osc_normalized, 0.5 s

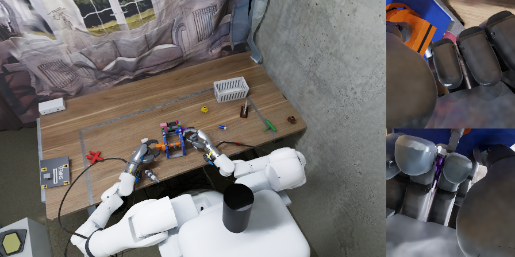R 483 -22 105, 30 95 9, -93 28 24, 0, tips -40 -162 224, -40 -167 224, -8 -128 156, 13 -124 144, 20 -139 139. L 478 115 70, 9 -84 -53, 100 8 4, 16, tips -49 159 222, -50 184 223, -16 144 139, 0 148 130, 17 150 127. Camera -195 170 1238, 52 -19 -83, -34 -94 0

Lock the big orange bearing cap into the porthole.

[-0.010, 0.009, -0.001, 0.000, 0.000, 0.000, 1.00, 0.000, 0.000, 0.000, 0.000, 0.000, 0.000, 0.000, 0.000, 0.000, 0.000, 0.000, 0.000, 0.000, 0.000, 0.000, -0.003, -0.034, -0.001, -0.002, 0.000, 0.000, 1.00, 0.000, 0.000, 0.000, 0.000, 0.000, 0.000, 0.000, 0.000, 0.000, 0.000, 0.000, 0.000, 0.000, 0.000, 0.000]
